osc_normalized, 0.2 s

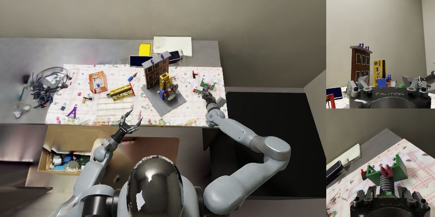R 679 -319 34, 87 -1 -50, -30 -82 -50, 49. L 471 122 149, 73 -65 22, -67 -75 -1, 77. Camera -1 -19 1221, 43 -1 -90, -2 -100 0

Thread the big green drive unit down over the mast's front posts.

[0.037, 0.001, -0.020, 0.000, 0.000, 0.000, 0.05, 0.000, 0.000, 0.000, 0.000, 0.000, 0.000, -0.53]
